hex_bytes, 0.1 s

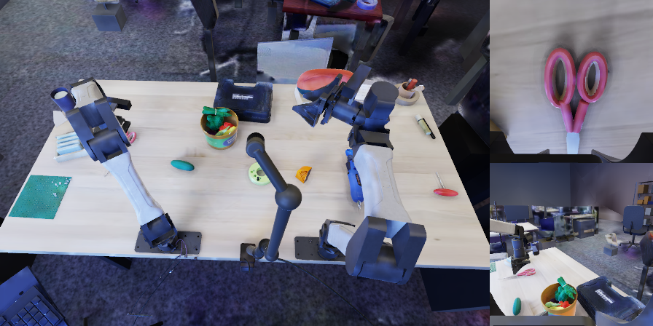R 157 535 524, -81 1 59, 59 2 81, 56. L -475 800 550, -4 100 -2, 98 3 -19, 50. Camera 842, 0 85 53, 100 0 0

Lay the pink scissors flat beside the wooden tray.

8008008008008008003E67F58067698408367FF522
